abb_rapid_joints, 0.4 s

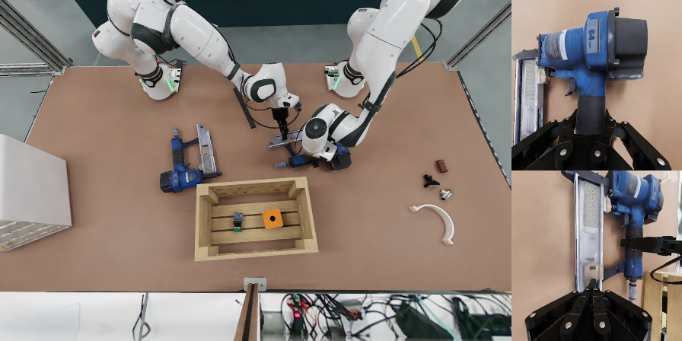R joints 50 47 21 -93 -73 145 18, 322 160 34, 47 23 -85, 84 18 52, 0. L joints -20 25 -12 -126 18 138 -149, 435 285 22, -10 21 -97, 97 23 -5, 55. Camera 824 27 937, -34 -2 -94, 0 100 -2
T_ROB_R: MoveAbsJ [50.2,47.1,20.9,-93.4,-72.9,145.2,18.5], vmax, fine, tool0;
T_ROB_R: g_MoveTo 0.5;
T_ROB_L: MoveAbsJ [-20.5,24.7,-11.6,-125.9,18.4,137.6,-148.9], vmax, fine, tool0;
T_ROB_L: g_MoveTo 54.9;

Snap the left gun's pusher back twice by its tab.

T_ROB_R: MoveAbsJ [48.9,43.3,22.9,-95.8,-68.2,141.4,15.8], vmax, fine, tool0;
T_ROB_R: g_MoveTo 0.4;
T_ROB_L: MoveAbsJ [-20.5,24.8,-11.6,-125.9,18.4,137.1,-148.9], vmax, fine, tool0;
T_ROB_L: g_MoveTo 14.3;
